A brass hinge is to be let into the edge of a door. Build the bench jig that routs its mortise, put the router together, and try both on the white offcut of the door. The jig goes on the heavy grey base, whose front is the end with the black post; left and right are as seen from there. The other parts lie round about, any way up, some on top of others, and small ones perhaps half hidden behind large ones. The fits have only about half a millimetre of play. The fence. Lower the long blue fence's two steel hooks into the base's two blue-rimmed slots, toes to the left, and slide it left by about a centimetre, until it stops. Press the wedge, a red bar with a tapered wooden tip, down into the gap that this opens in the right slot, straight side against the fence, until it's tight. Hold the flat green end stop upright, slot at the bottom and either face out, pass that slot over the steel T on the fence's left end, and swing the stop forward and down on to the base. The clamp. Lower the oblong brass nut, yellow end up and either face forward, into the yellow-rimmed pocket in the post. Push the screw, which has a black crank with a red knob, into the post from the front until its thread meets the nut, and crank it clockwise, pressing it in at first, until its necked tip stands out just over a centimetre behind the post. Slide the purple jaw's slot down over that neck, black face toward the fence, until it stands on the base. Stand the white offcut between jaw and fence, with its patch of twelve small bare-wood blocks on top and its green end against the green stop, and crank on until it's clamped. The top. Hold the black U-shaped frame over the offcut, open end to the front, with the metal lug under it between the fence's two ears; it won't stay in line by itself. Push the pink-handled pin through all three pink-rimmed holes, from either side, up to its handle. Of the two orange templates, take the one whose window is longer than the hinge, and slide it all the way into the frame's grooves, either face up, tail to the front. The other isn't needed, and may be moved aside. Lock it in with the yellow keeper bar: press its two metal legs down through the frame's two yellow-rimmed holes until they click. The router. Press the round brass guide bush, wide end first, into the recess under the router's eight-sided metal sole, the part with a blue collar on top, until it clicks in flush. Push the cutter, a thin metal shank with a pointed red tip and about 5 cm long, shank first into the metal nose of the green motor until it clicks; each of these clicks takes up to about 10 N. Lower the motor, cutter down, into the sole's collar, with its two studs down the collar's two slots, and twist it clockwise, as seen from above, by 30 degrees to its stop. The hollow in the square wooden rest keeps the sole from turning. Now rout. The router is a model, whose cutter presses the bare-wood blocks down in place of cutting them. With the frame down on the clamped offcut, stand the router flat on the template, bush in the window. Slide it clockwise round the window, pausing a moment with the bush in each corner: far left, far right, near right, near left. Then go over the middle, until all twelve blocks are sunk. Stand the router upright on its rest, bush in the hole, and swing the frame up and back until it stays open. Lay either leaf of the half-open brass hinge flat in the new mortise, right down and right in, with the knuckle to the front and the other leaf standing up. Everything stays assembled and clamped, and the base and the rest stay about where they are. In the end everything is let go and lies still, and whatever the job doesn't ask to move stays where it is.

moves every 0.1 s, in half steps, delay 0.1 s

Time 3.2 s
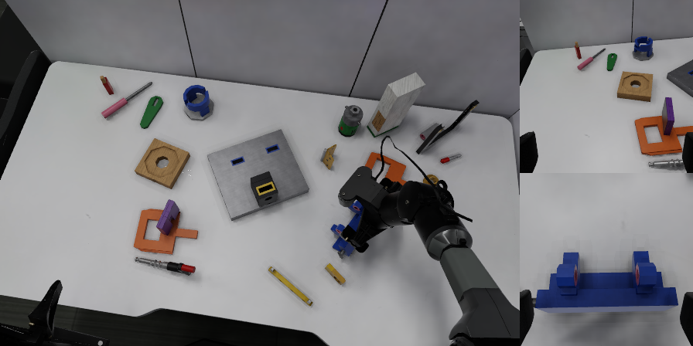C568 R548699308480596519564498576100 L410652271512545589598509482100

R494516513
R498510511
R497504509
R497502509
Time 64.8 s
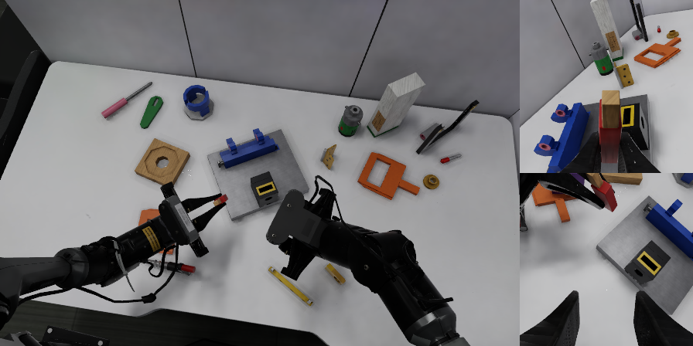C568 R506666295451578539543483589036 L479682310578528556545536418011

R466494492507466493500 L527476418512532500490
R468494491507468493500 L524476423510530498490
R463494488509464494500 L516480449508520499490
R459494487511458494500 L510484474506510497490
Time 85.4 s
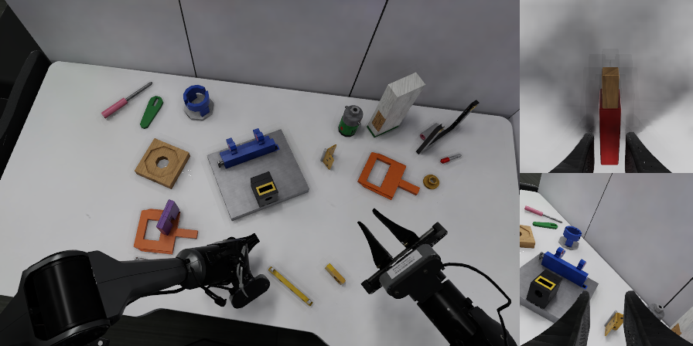C568 R541653294448519583574460555022 L478717291487597522415501447020

hold
R482494523500502510517
R463488547501504520517
R459486556502506524509
R457500556498512525500 L501486496
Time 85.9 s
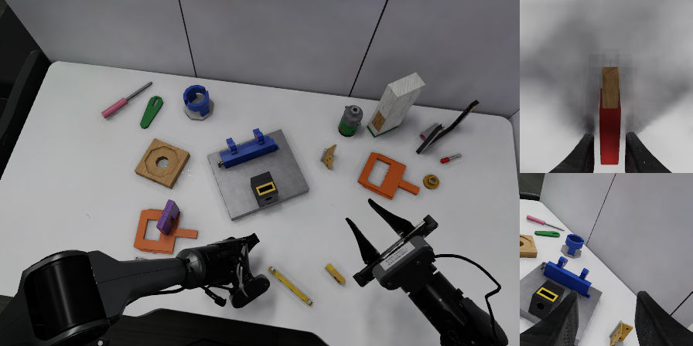C568 R536652298446516583576465555038 L478717291487597522415501447020

R448514553491512522500 L505474491
R449522549489512518500 L507468491
R448534539484512515500 L505462491
R444544530480510512500 L507458491500502498500
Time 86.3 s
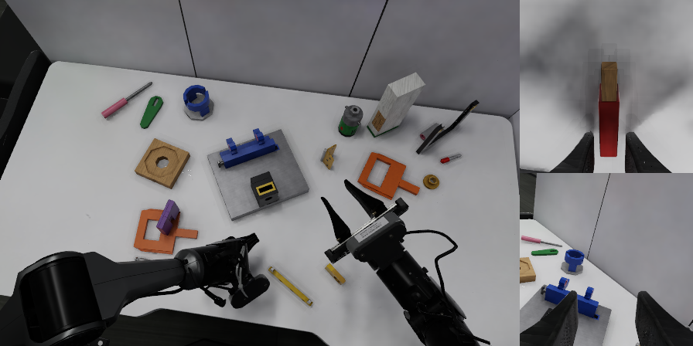C568 R527655307449513585582477553038 L478715291487596523415501447020

R439554524477510510500 L507456491
R460538517483508507500 L507466493
R461542507482506503500 L499452496500504490500
R453548500482504501500 L492436499503506483500
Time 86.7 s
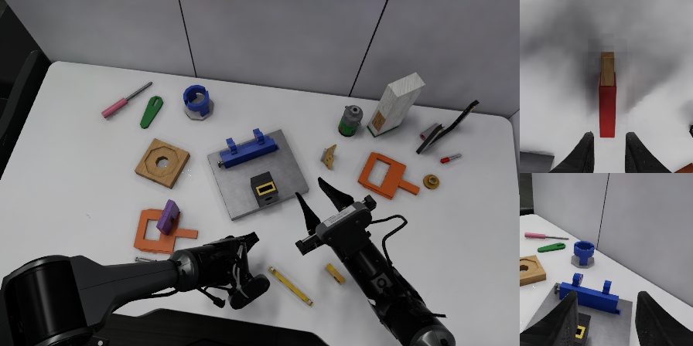C568 R519663310451519585585487551038 L478710291488597523415502447020

R442560496478504500500 L484424503505508479500
R459546497482504501500 L490444504503506483500
R462546490482504499500 L484446503505508481500
R455550483481502497500 L478440502507510479500
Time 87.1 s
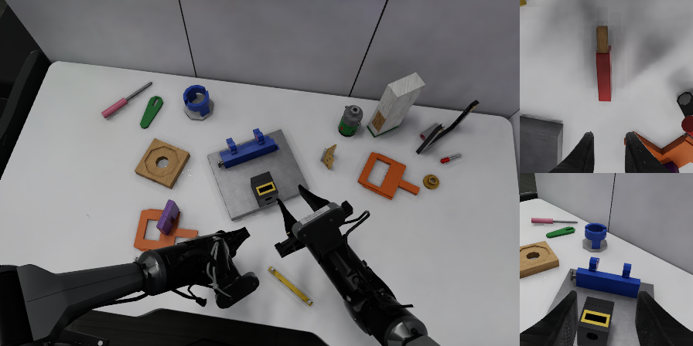C568 R511671310453528584586493551038 L476700291497597526414510450020

R445562477477502496500 L470428501510512474500
R461546482483502497500 L480444501507510481500
R463548476483500495500 L480448499509510480500
R460552468481500493500 L473446496510510478500
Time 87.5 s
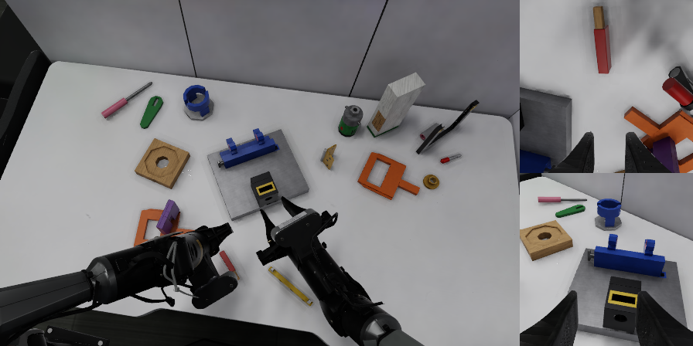C568 R504680307454538581586497551038 L471691292508595530413522455020

R451562462478498491500 L465438496514512473500
R465546471483500495500 L477452496511510480500
R468546467483500495500 L477458494513510482500
R465550459483498493500 L472456491515508479500
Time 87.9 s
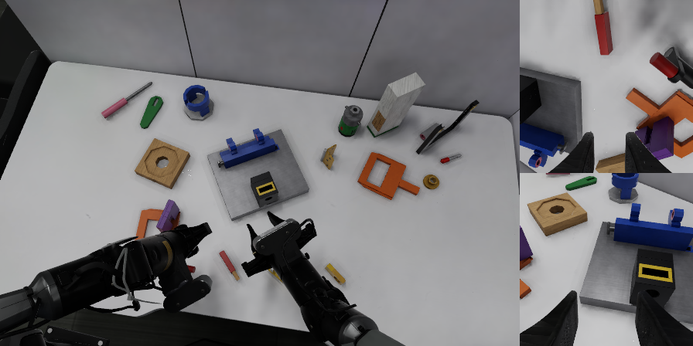C568 R497688302456547576586499551038 L465683291520591535414534462020

R459560450478498490500 L464450490518510477500
R471544460483498493500 L475462494515508481500
R473544458484498490500 L476466492515508483500
R472544454484498490500 L476466490517508483500
